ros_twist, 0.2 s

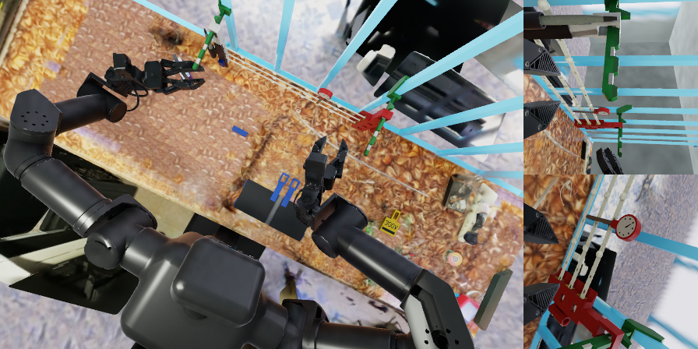R 480 -113 220, 84 2 -54, 25 -90 36, 46. L 448 343 205, 57 -82 0, -82 -57 0, 30. Camera 295 32 996, -1 -1 -100, 52 -86 0

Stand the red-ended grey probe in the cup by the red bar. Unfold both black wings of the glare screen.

right_twist: {linear: {x: -0.022, y: -0.036, z: -0.010}, angular: {x: -0.17, y: 0.07, z: 0.08}}
right_gripper: {position: 0.041}
left_twist: {linear: {x: -0.028, y: -0.053, z: -0.016}, angular: {x: 0.02, y: 0.01, z: -0.01}}
left_gripper: {position: 0.033}
